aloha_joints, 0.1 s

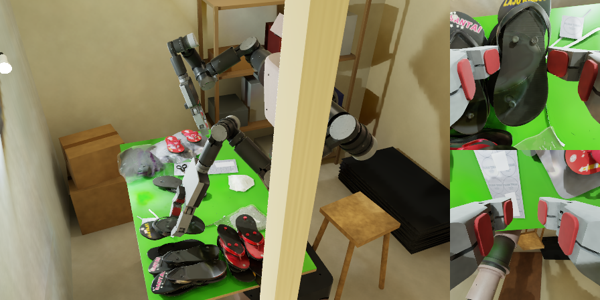R joints -34 77 -123 98 80 -127 -93, 299 -272 149, -26 28 -92, -34 -92 -19, 46. L joints -134 -106 130 -83 -4 106 -36, 577 226 95, 41 -6 -91, -18 -98 -2, 51. Camera 746 1242 1120, -28 -78 -56, -94 34 0
[-2.341, -1.850, 2.275, -1.448, -0.070, 1.846, -0.629, 0.48, -0.597, 1.341, -2.140, 1.719, 1.393, -2.223, -1.625, 0.43]

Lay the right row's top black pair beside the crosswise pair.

[-2.317, -1.909, 2.453, -1.349, -0.146, 1.670, -0.595, 0.02, -0.597, 1.341, -2.140, 1.719, 1.393, -2.223, -1.625, 0.43]
